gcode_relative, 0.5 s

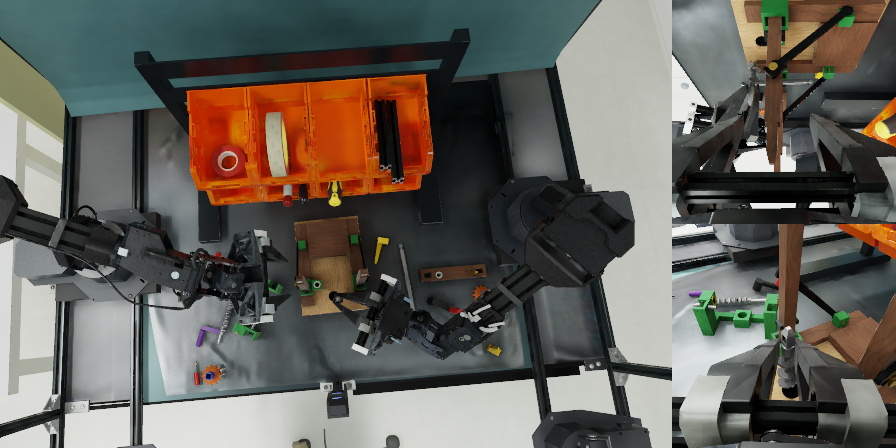R -146 -21 135, 45 85 -26, 88 -47 1, 10. L -104 82 224, 1 -51 -86, 100 3 0, 54. Camera -198 -10 1043, 22 -1 -98, -8 -100 0

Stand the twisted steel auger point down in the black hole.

T1 G91 G1 X2.5 Y0.2 Z-16.7 A0.3 B0.4 C-1.4 S0.0
T2 G91 G1 X0.0 Y0.0 Z0.0 A0.0 B0.0 C0.0 S55.3
